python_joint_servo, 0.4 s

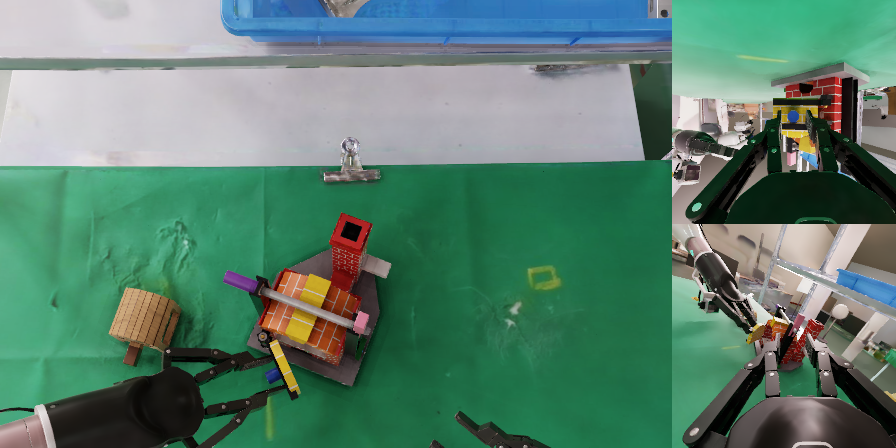R joints 16 -45 -45 55 8 -78 -99, 289 -103 165, 63 78 1, 70 -57 42, 34. L joints -65 34 89 -60 -3 53 -130, 355 89 69, 35 -84 -41, 92 39 -2, 31. Camera 249 10 891, 33 1 -94, 2 -100 0
right.servo_j([0.284, -0.785, -0.793, 0.953, 0.147, -1.356, -1.723])
right.gripper.move(0.034)
left.servo_j([-1.134, 0.596, 1.558, -1.054, -0.044, 0.924, -2.262])
left.gripper.move(0.031)

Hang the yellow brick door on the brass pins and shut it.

left.servo_j([-0.975, 0.570, 1.449, -1.233, -0.173, 0.744, -2.127])
left.gripper.move(0.032)
